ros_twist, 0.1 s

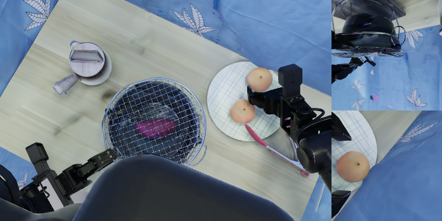R 486 -144 61, 53 43 -73, 63 -78 0, 95. L 118 166 180, 84 -55 1, -1 0 100, 27. Camera 157 32 965, 15 7 -99, 40 -92 0

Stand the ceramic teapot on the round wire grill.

right_twist: {linear: {x: 0.035, y: 0.038, z: -0.050}, angular: {x: 0.00, y: 0.00, z: 0.00}}
right_gripper: {position: 0.095}
left_twist: {linear: {x: -0.088, y: 0.060, z: 0.003}, angular: {x: 0.00, y: 0.00, z: 0.00}}
left_gripper: {position: 0.028}
